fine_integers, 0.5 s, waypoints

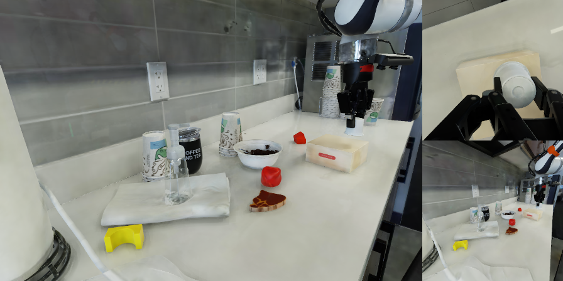R 355 -195 134, -11 4 -99, 12 99 2, 40. Camera 71 535 314, 76 -57 -31, -61 -79 -4
35535,-19455,13387,-1820,-30205,-462,3958

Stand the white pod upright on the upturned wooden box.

37038,-23588,10221,-2659,-29840,-156,47
